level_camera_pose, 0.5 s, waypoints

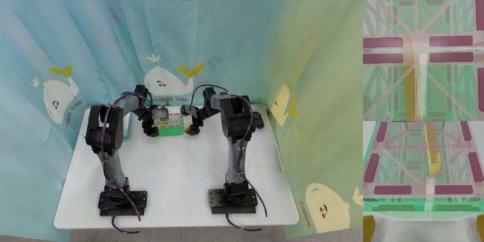R 6 884 557, -79 61 -7, -9 1 100, 93. L -129 876 543, 45 89 4, 7 1 -100, 93. Camera 925, -1 84 54, 100 1 0
R501721389421561493491501600093 L468719386545589504507501400093

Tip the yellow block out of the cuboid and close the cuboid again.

R501723388421561492492504600093 L468719386546589504506501400093
